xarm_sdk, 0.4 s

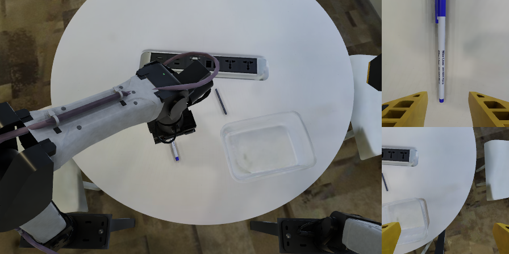R 276 -348 310, 46 3 -89, 2 -100 -2, 94. L 240 58 64, 0 -1 -100, 33 -94 1, 41. Camera 40 9 710, 31 1 -95, 2 -100 0
right.set_servo_cartesian([276.0, -347.7, 310.3, -178.9, -27.4, 0.8])
right.set_gripper_position(850)
left.set_servo_cartesian([240.0, 58.0, 64.3, 179.6, -0.1, 19.5])
left.set_gripper_position(368)

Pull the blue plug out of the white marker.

right.set_servo_cartesian([276.0, -347.7, 310.4, -178.9, -27.4, 0.8])
left.set_servo_cartesian([183.4, 48.4, 41.9, 181.4, 0.6, 17.9])
left.set_gripper_position(293)
